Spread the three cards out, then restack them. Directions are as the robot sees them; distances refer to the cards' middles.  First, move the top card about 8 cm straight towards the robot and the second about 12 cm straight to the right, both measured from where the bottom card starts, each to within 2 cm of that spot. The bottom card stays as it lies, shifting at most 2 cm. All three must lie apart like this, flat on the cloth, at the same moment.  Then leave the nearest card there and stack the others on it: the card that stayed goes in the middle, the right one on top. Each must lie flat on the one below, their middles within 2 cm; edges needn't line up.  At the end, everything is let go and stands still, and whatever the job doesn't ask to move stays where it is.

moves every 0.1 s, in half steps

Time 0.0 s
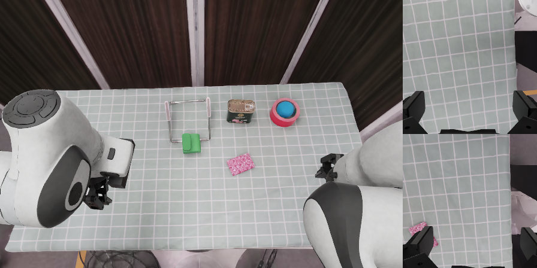C565 R565655282500600499494499400085e557571165 L444658292499600494490494401085e432570179

R485518519500496500500
R469534538500490500500
R454550555500486500500
R446566563498484502500
R442574566496484502500
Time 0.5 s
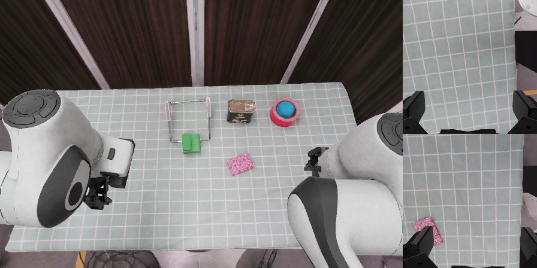C565 R560660288501600501500501400085e558568171 L444658292499600494490494401085e432570179

R444576566496486504500
R454558553496488504500
R456556555496488504500
R454558557496488504500
R450566563498486504500
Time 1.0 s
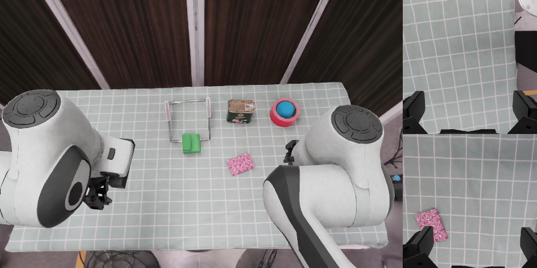C565 R554670296501600501506501400085e558564185 L444658292499600494490494401085e432570179

R456558553498488502500
R456564553496488502500
R456568555496488504500
R452576561498486504500
R459564551498488504500
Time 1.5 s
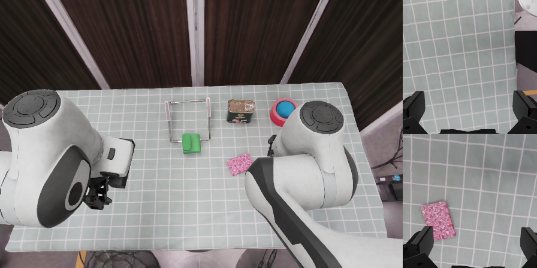C565 R546682305501600501514500401085e558562202 L444658292499600494490494401085e432570179

R459570551498488502500
R458574553498486502500
R458580557498484502500
R467566546498488502500
R469572546498486500500
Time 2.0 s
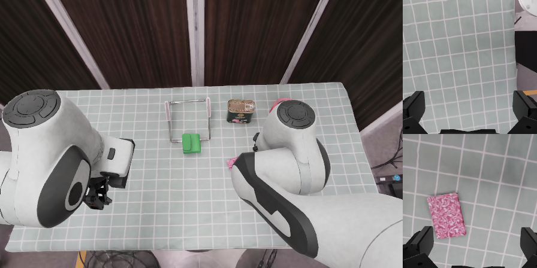C565 R540694312500600500520500402085e556564218 L444658292499600494490494401085e432570179

R469576548498486500500
R467580550500484500500
R467586548500484500500
R469586544500484500500
R473580540498484500500
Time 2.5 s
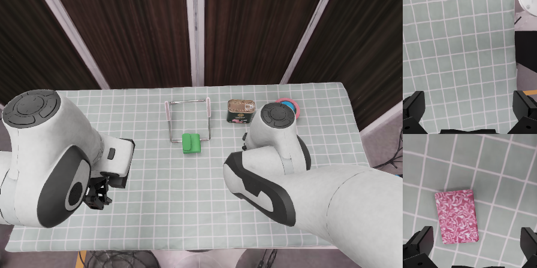C565 R535706318500600500527500404085e555568232 L444658292499600494490494401085e432570179

R478564535498486500500
R482554531500488500500
R484544527502490500500
R486538523502490500500
R489534519500492500500
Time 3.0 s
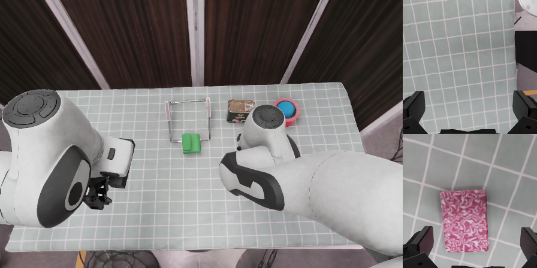C565 R533714321500600499531499405085e554572241 L444658292499600494490494401085e432570179

R491530517500492500500
R491528517502492500500
R491528517502492500500
R491528515502492500500
R491522513502494500500
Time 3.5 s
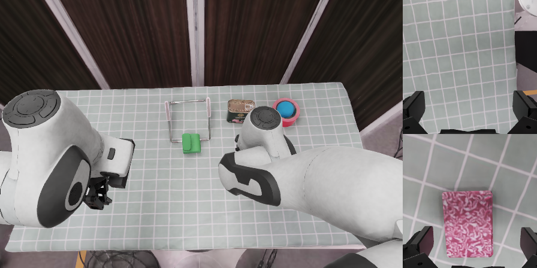C565 R533718322499600499534499406085e553574245 L444658292499600494490494401085e432570179

R493518514
R495512512
R495508512
R495508512
R495508510
R495508510
R495508510
R495508510
R495508510
R495508510
R497508508
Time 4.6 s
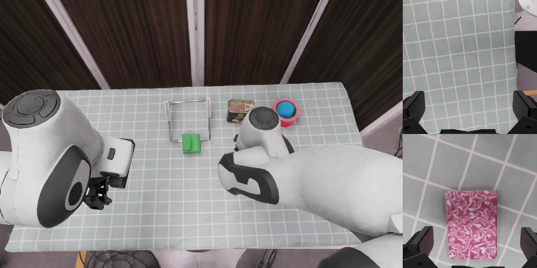C565 R532720323499600500535500406085e553575246 L444658292499600494490494401085e432570179

R500506506
R502504504
hold
hold
hold
hold
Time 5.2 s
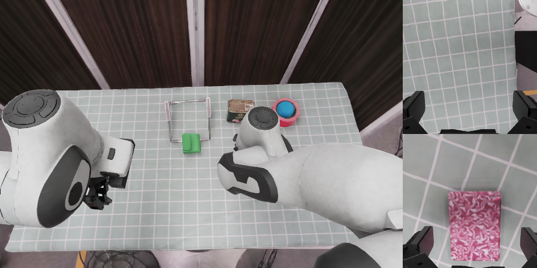C565 R532720324499600500536500407085e553576247 L444658292499600494490494401085e432570179

hold
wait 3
R498514502500498500500
R496524506
R496528506
R496532506
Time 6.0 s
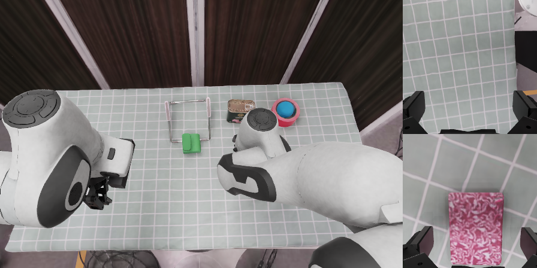C565 R531723324499600500537500407085e553577249 L444658292499600494490494401085e432570179

R498530506
R498526506
R500520506
R498514504
R498510504
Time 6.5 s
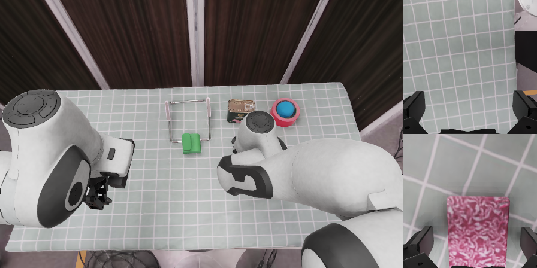C565 R531727324499600500537500407085e552579252 L444658292499600494490494401085e432570179

R498508504
R498508502
R500508502
R500508502
R500508502
R500510502
R500510502
R500510502
R500510502
R500510502
R500510502
R500510502
R500510502
R500510502
R498494498
R498476496
R498476496
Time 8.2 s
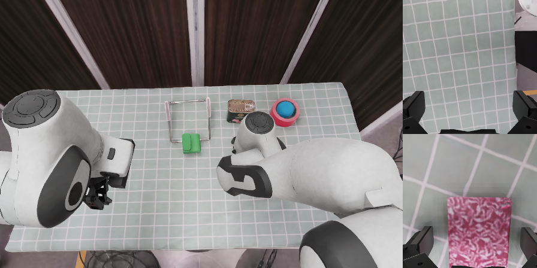C565 R531728325499600500537500407085e552580253 L444658292499600494490494401085e432570179

R498478494
R499480492
R499484490
R499486490
R499486488
R499486488
R499486488
R499486488
R499486488
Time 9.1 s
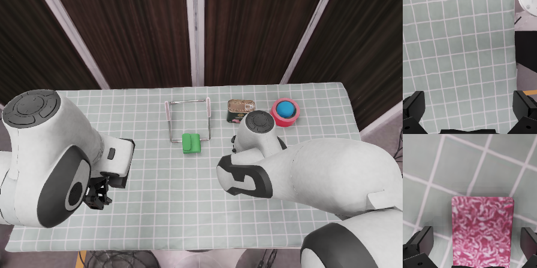C565 R531727325499600501537501407085e552579252 L444658292499600494490494401085e432570179

R499486488
R499490488
R499492490
R499496492
R499498492
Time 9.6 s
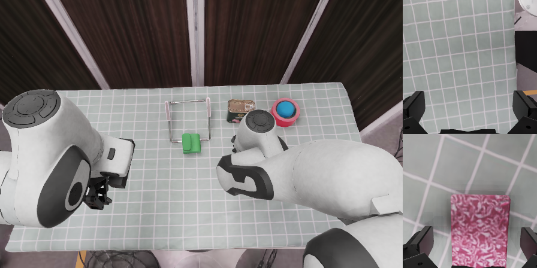C565 R531725325500600500538501407085e552578251 L444658292499600494490494401085e432570179

R499500492
R499500492
R498500494
R498500494
R498500494
R498500494
R498500494
R498500494
R498500496
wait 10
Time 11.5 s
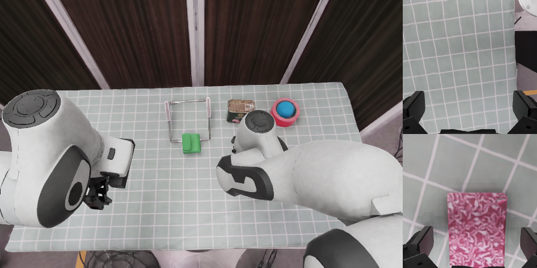C565 R531725324500600500537500407085e552578250 L444658292499600494490494401085e432570179

hold
hold
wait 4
R500500500500500500462
R500500500500500500462
R500500500500500500465
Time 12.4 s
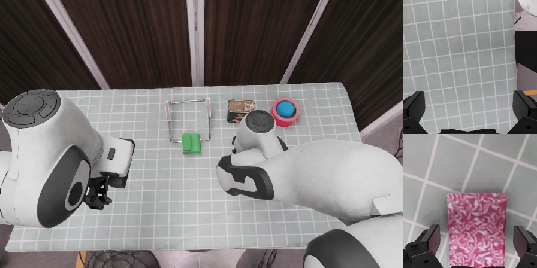C565 R531725324499600500536500407067e552578250 L444658292499600494490494401085e432570179

R500500500500500498475
R500500500500500498484
R500500500500500498494
R500502500500500500495
R500502500500500500495
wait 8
R500500500500500500533
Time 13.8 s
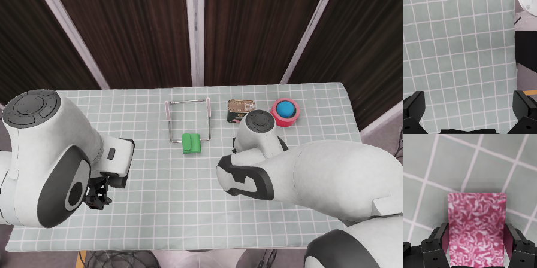C565 R531725324499600500536500407053e552578250 L444658292499600494490494401085e432570179

R500502500500500500533
R500500500500500500531
R500500500500500500522
R500500500500500500512
hold
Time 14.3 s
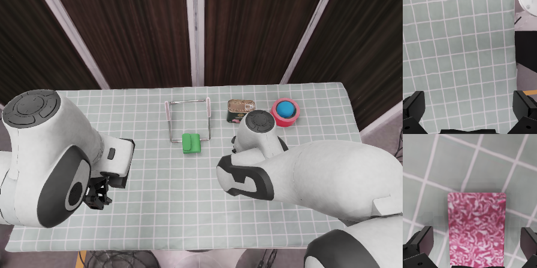C565 R531725324499600500536500407085e552578250 L444658292499600494490494401085e432570179

hold
hold
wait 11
R500500500500500500462
R500500500500500500462
R500500500500500500465
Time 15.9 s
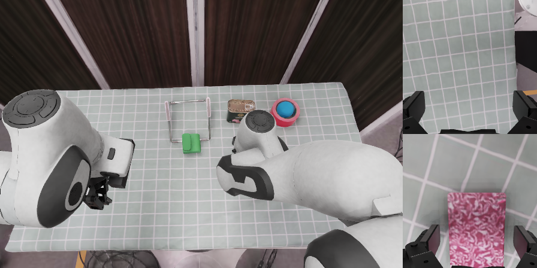C565 R531725324499600500536500407067e552578250 L444658292499600494490494401085e432570179

R500500500500500500475
R500500500500500500484
R500502500500500500494
R500502500500500500495
R500502500500500500495
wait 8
R500482498
R500462494
R500454470
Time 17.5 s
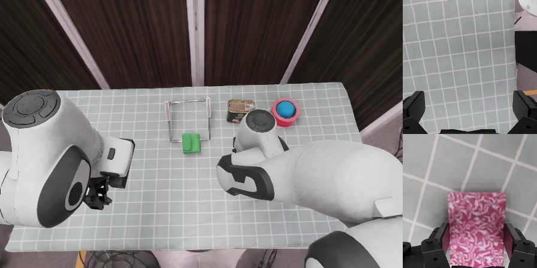C565 R531724324499600500536500407052e552578250 L444658292499600494490494401085e432570179

R500450446
R499462420
R500476408
R501484426
R500494438
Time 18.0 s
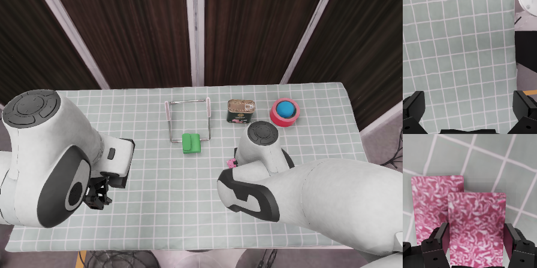C565 R531720311500600498536498407052e553572241 L444658292499600494490494401085e432570179

R499500448
R497504454
R496502464
R496504472
R495504482
